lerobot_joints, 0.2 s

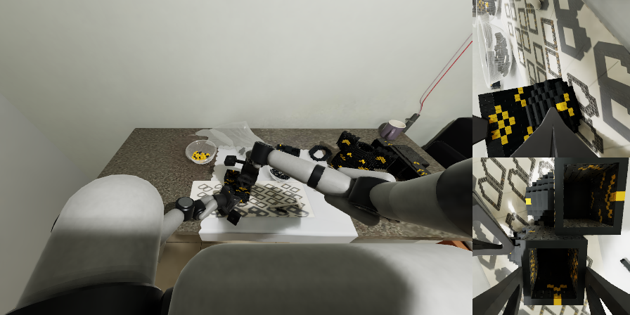R joints -30 13 -54 -91 -19 64 -54, 500 27 96, 6 24 -97, 97 -26 -1, 54. L joints 5 39 -25 -97 -72 -33 -9, 445 55 40, 42 -74 -53, -38 39 -84, 0. Torso joints 700. Base. Camera 66 61 676, 70 1 -71, 0 -100 -1
{"right_j1.pos": -29.7, "right_j2.pos": 13.3, "right_j3.pos": -53.6, "right_j4.pos": -90.7, "right_j5.pos": -19.4, "right_j6.pos": 63.9, "right_j7.pos": -54.5, "right_grip.pos": 60, "left_j1.pos": 5.4, "left_j2.pos": 39.0, "left_j3.pos": -25.2, "left_j4.pos": -97.1, "left_j5.pos": -71.6, "left_j6.pos": -33.3, "left_j7.pos": -8.9, "left_grip.pos": 0, "t1.pos": 700.3, "forward.pos": 0.0, "left.pos": 0.0, "turn_left.pos": 0.0}

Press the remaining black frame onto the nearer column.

{"right_j1.pos": -29.4, "right_j2.pos": 13.5, "right_j3.pos": -54.0, "right_j4.pos": -90.7, "right_j5.pos": -19.4, "right_j6.pos": 64.4, "right_j7.pos": -54.5, "right_grip.pos": 78, "left_j1.pos": 5.4, "left_j2.pos": 39.4, "left_j3.pos": -25.1, "left_j4.pos": -97.1, "left_j5.pos": -71.2, "left_j6.pos": -33.4, "left_j7.pos": -9.2, "left_grip.pos": 0, "t1.pos": 700.3, "forward.pos": 0.0, "left.pos": 0.0, "turn_left.pos": 0.0}
